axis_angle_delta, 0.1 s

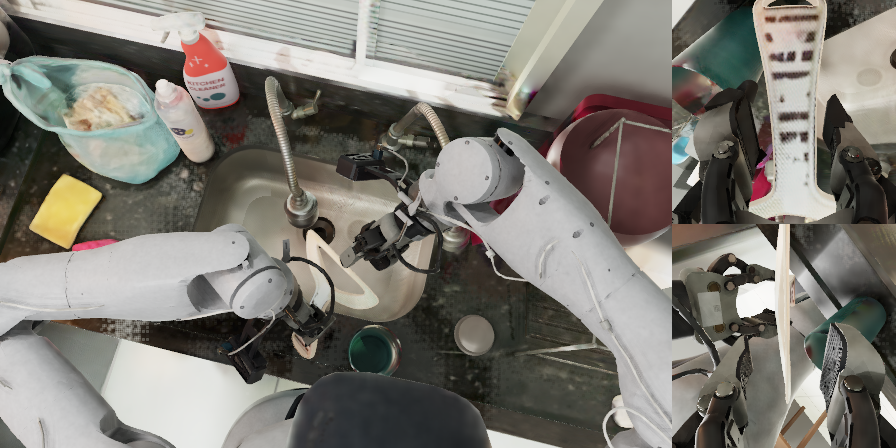R 355 51 261, -41 52 -75, 45 -60 -66, 50. L 262 102 168, -7 -33 -94, 55 78 -32, 42. Camera 187 44 1094, 24 6 -97, 23 -97 0

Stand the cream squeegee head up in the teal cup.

right rotation: 0.65 -0.73 0.22 0.1; gripper: 4.9
left position: -0.6 0.1 -0.2; rotation: 0.24 0.97 -0.08 1.5; gripper: 0.0
